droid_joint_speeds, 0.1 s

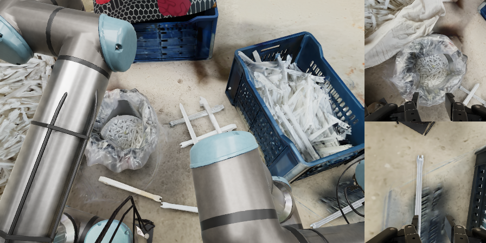R joints 11 -117 137 -110 -90 -18, 185 -487 147, 1 -2 -100, 88 48 0, 44. L joints 78 -107 91 -74 -90 112, 375 296 408, 0 0 -100, 83 -56 0, 44. Camera -31 46 963, 47 3 -88, 6 -100 0

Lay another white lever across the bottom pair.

[-0.21, 0.33, 0.24, -0.55, -0.01, -0.24, 0.50, 0.00, 0.00, 0.01, -0.01, 0.00, 0.00, 0.50]
